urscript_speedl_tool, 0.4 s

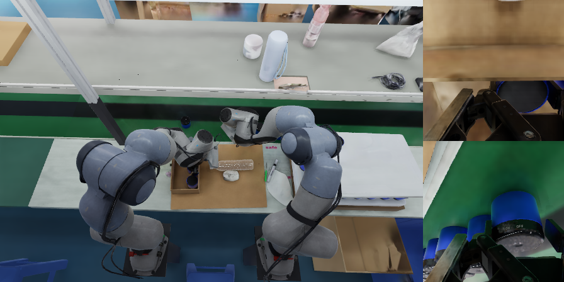R 234 1197 737, 47 82 32, -56 0 83, 67. L -92 1166 462, -20 98 -1, 2 0 -100, 60. Camera 1218, 1 88 47, 100 -1 0

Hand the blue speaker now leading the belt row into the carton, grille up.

speedl(in_tool([0.000, 0.000, -0.001, 0.00, 0.00, 0.00]), a=5) # right
rq_move(58) # right
speedl(in_tool([0.000, -0.001, 0.000, 0.00, 0.00, -0.01]), a=5) # left
rq_move(200) # left
